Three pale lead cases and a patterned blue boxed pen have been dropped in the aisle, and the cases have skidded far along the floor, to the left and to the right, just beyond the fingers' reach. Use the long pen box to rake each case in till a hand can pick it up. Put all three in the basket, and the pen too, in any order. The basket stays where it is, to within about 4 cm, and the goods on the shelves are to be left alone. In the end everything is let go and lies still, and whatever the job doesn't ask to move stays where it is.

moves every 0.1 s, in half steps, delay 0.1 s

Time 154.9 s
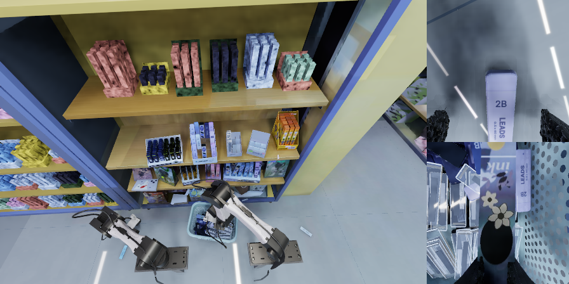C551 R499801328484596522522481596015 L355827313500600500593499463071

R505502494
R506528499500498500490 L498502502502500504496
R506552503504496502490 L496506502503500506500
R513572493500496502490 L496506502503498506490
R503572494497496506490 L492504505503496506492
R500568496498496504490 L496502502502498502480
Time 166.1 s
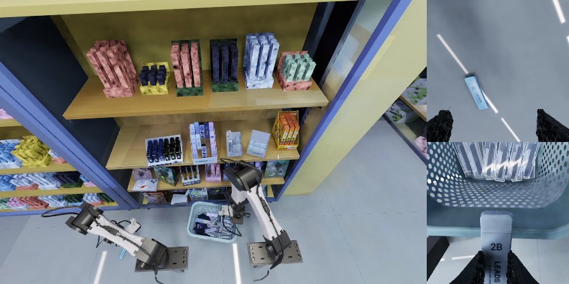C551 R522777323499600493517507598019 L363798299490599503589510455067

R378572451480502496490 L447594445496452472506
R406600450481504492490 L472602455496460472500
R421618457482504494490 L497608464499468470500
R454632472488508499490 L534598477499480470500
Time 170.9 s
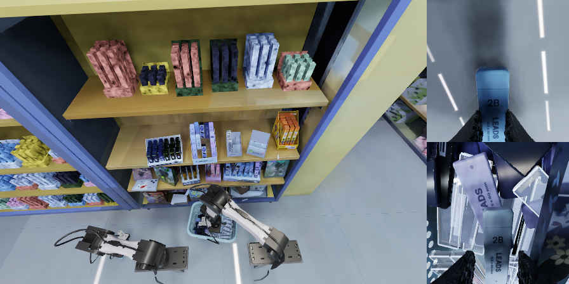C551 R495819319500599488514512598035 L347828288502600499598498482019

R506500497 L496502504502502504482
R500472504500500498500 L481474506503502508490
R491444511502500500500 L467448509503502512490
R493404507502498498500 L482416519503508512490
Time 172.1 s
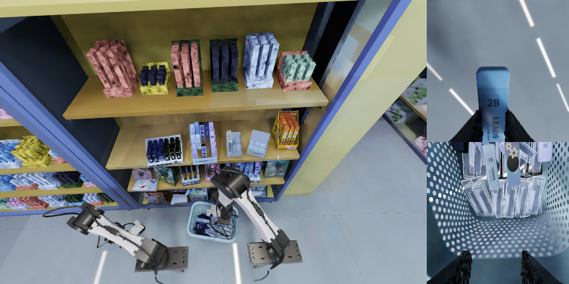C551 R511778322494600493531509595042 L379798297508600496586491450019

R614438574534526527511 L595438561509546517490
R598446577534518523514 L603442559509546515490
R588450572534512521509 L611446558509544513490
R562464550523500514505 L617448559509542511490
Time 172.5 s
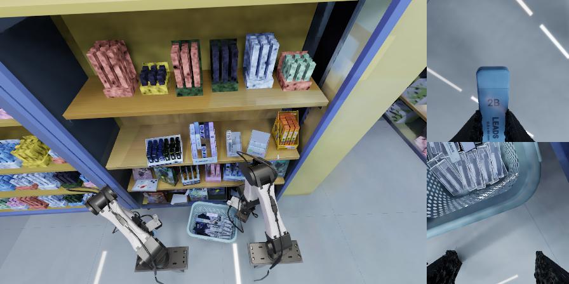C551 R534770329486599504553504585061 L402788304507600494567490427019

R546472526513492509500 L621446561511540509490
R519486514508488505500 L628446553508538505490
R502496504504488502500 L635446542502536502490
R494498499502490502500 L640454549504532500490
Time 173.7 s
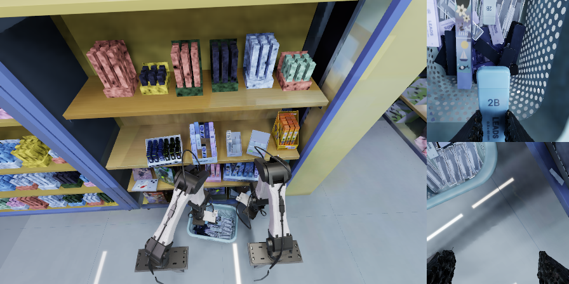C551 R543767333484598510555500584063 L474785323500600492489492401019

R494498497502494504500 L514640481494502501490
R494498499502494502500 L495626484
R496498502 L495614490
R496498502 L498588496504494496490
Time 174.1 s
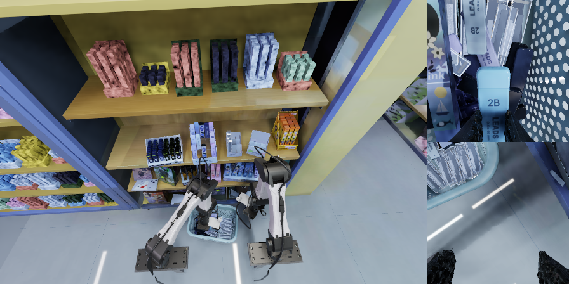C551 R543767333483598510554500584063 L477807320496599487485486402019

R496498500 L500570498504494496490
R496498500 L501534508506496497490
R496498500 L503522516506498497490
R496498502 L503520516510500495514
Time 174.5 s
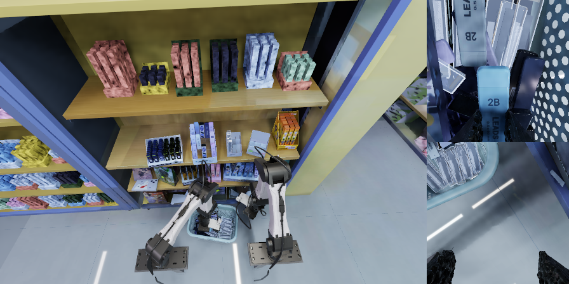C551 R543767333483598510554500584063 L477813320495599485486484402019

R496498500 L503522514510500495508
R496498500 L501522510510498495506
R496498500 L496518502506498497500
R496498500 L492516495
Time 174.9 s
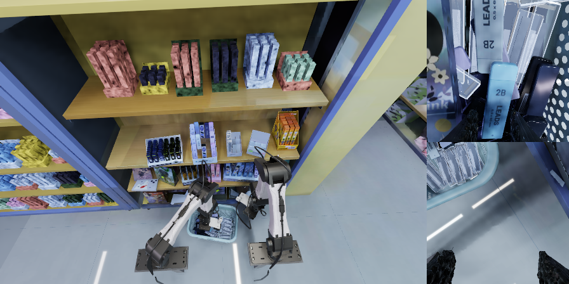C551 R543767333483598510554500584063 L479814323498599488485488402026

R496498500 L490516495
R496498500 L491516493
R496498500 L489516493502498500509
R496498502 L491516493502500500509
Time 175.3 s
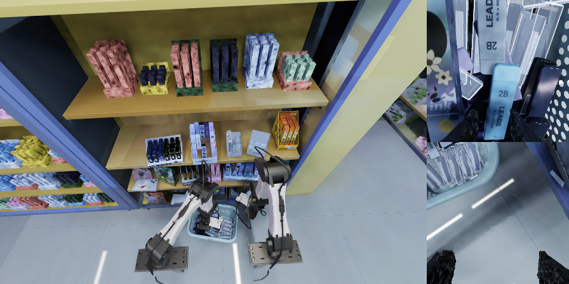C551 R543767333483598510553500585063 L479814323498599489485489402028

R496498502 L491516493502500500506
R498498504 L489516493
R498498504 L489516491
R498498504 L489516491
R498498504 L494494495502498498500
R498498504 L502474500505496494500
L499438494502496496500
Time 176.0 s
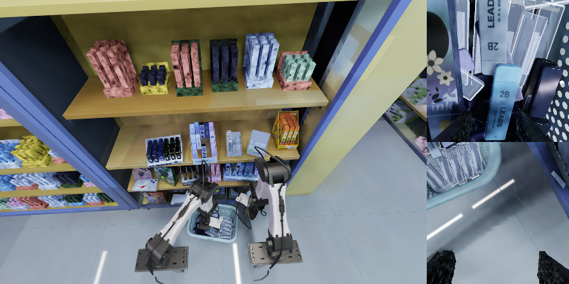C551 R542767332483598510552501585063 L479814323498599489485489402035

L499404494500496498500
L509374515507498491500
L517358536514500481500
L515350529517500471514
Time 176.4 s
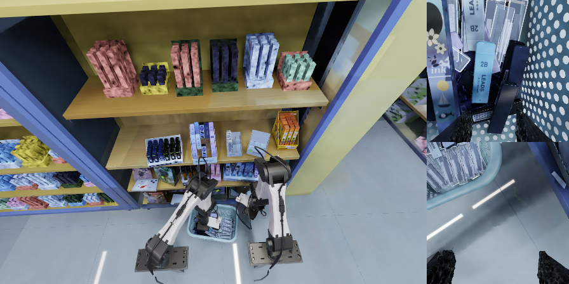C551 R542767332483598510552501585063 L478799320498599488485488402035

L510352523519500464514
L509372517519500462521
L514388519519502462514
L515418515513502471509
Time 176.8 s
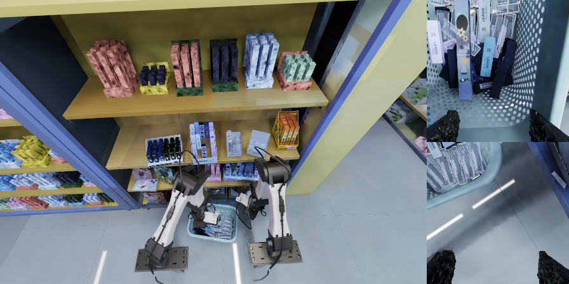C551 R542767332483598510552501585063 L476776320511599493487494401058

L513436509508502479500
L509468509505502486500
L502490502503500494500
hold
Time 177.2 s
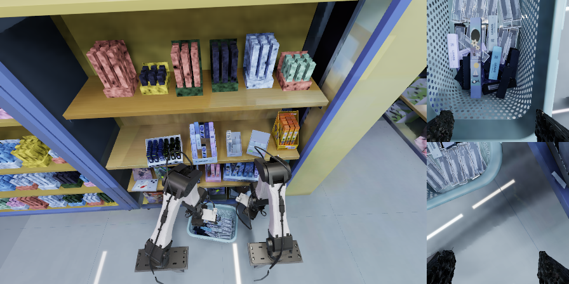C551 R542767332483598510552501585063 L478767321519598497486499401064

hold
hold
hold
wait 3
L504500504
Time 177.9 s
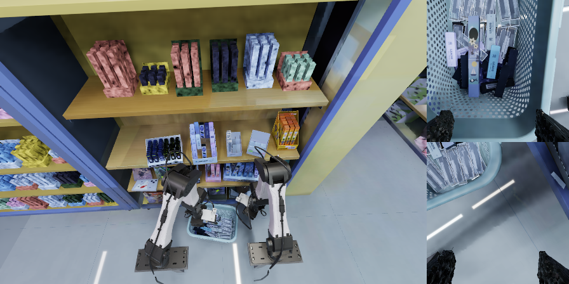C551 R542767332483598510552501585063 L477767320519598496487498401064

L504500504
L504500504
L504500504
L504500504
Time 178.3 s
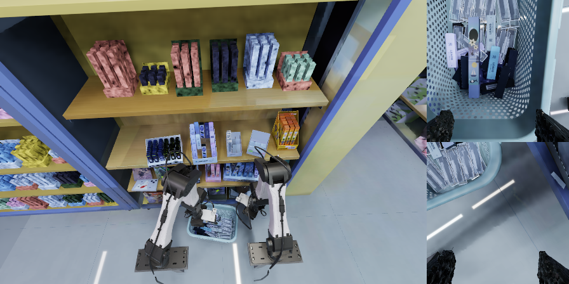C551 R542767332483598510552501585063 L477767320520598496486499401064

L504500504
L502500504
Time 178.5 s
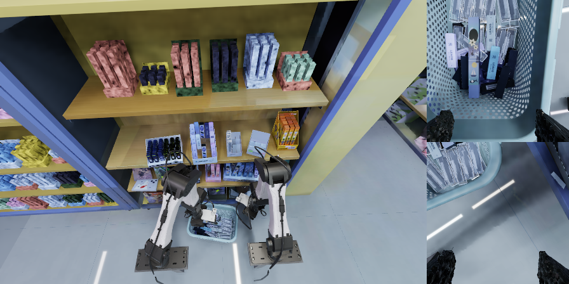C551 R542767332483598510552501585063 L477767320520598496486499401064

done
